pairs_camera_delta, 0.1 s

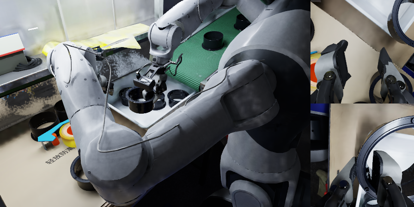R -14 -12 844, -19 92 35, -84 -34 42, 20. L -179 -41 787, 11 25 96, 99 0 -12, 39. Camera 746, 0 -81 -59

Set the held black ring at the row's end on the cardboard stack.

R: position x=-15 y=+8 z=-16 rotation rx=-0.1 ry=-7.2 rz=-5.3 grip=-20 | L: position x=+24 y=-6 z=+16 rotation rx=+0.0 ry=+2.8 rz=+2.0 grip=+1
